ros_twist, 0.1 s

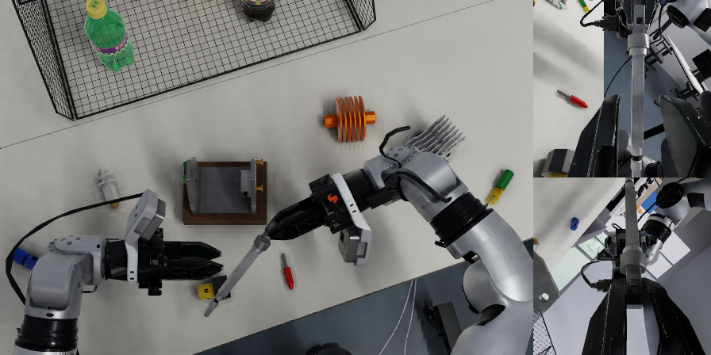R 265 -19 157, -23 95 -20, -70 -2 72, 10. L 245 62 137, -14 -98 -17, -69 -2 72, 27. Camera 87 22 917, 31 -5 -95, -17 -99 0

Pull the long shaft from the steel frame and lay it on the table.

right_twist: {linear: {x: 0.000, y: 0.000, z: 0.000}, angular: {x: -0.02, y: 0.01, z: 0.01}}
right_gripper: {position: 0.000}
left_twist: {linear: {x: -0.013, y: -0.041, z: -0.009}, angular: {x: 0.00, y: -0.04, z: 0.02}}
left_gripper: {position: 0.026}
